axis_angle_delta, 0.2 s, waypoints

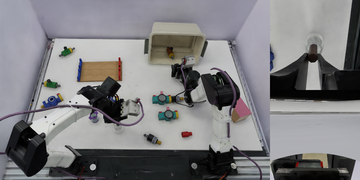R 529 -202 57, 98 20 -5, -20 98 0, 52. L 178 115 118, 1 -49 -87, -100 -2 0, 15. Camera -184 49 954, 52 -1 -85, -1 -100 1

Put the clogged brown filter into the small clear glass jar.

right position: 0.0 0.0 0.0; gripper: 5.2
left position: 0.3 -0.1 -0.7; rotation: -0.80 -0.60 0.03 0.5; gripper: 0.0
